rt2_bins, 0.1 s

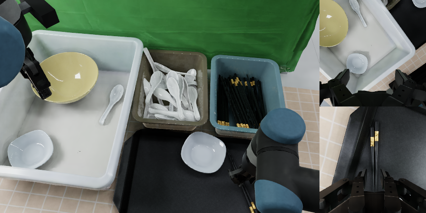R 314 -196 44, 0 0 -100, -37 93 0, 27. L 334 303 351, 0 -2 -100, -64 -77 1, 85. Camera 4 -2 792, 57 8 -82, 14 -99 0

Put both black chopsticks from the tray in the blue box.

0 128 128 126 128 128 128 175 128 128 128 128 128 128 0
